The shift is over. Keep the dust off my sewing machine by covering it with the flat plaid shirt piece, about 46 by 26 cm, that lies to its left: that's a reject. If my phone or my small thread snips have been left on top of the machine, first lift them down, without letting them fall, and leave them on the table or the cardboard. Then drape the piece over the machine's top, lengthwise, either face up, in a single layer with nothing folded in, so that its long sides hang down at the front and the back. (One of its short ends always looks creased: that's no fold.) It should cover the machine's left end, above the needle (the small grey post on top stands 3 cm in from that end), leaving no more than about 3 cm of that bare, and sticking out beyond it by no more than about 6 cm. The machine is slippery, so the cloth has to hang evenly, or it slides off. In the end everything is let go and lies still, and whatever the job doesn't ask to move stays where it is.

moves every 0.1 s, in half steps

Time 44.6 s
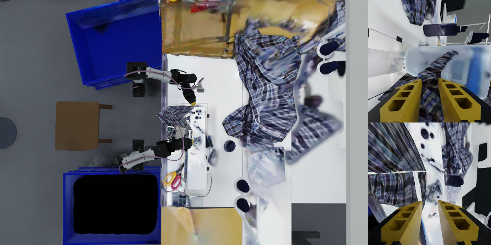C589 R510932233557581517582445486027 L518967287540537416513407465029

R493518512498510534500 L495504472502506494500
R491520513498508532500 L493504472502506494500
R491518515498508532500 L493504472502506494500
R491516513498508530500 L493504472502504494500
R489516511497504524500 L495504472502504494500
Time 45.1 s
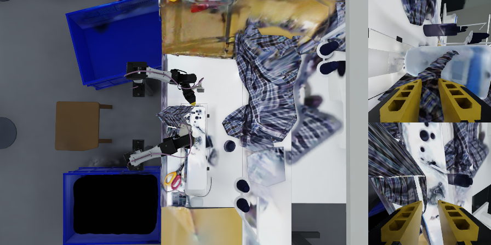C589 R511932235546587514588456482027 L518967287540537416513407465029

R486516505497502518500 L493504472502506494500
R484516503497500514500 L493504472500506494500
R490512505499500510500 L493504472502506494500
R494510506498500508500 L493504472502506494500
R496510506498498506500 L493504472500506494500
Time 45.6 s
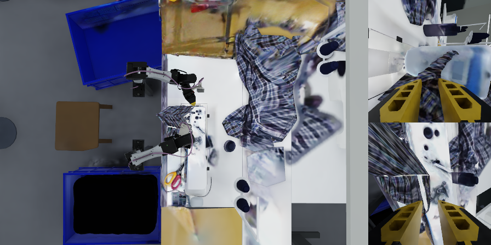C589 R510933235541590512590461481027 L518967287540537416513407465029

R498510504 L493504472500506494500
R498508502 L493504472502506494500
R498504502 L493504472502506494500
L493504472500506494500
L493504472500506494500
